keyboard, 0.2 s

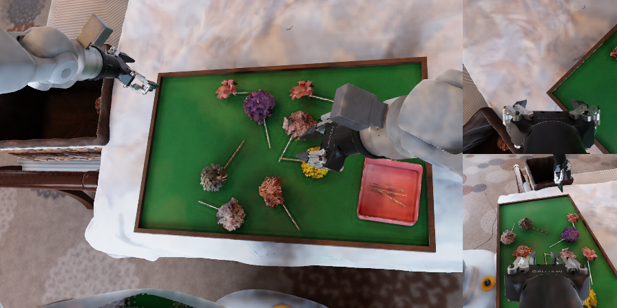R -75 679 229, -61 76 20, 31 0 95, 33. L -449 796 491, 15 93 34, 66 16 -73, 94. Camera 914, -27 91 31, 96 28 0

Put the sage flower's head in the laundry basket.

L> d70 r12 s54 k3 q4 l3
